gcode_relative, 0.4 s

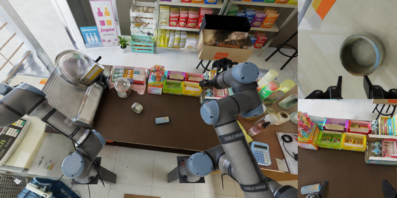R 374 -400 429, 48 -1 -88, -2 -100 0, 88. L 577 984 23, 39 31 -86, -68 -53 -50, 40. Camera -120 -49 1085, 53 -2 -85, -1 -100 1

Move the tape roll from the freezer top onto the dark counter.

T2 G91 G1 X-0.2 Y-0.9 Z1.6 A0.0 B0.0 C0.0 S39.5
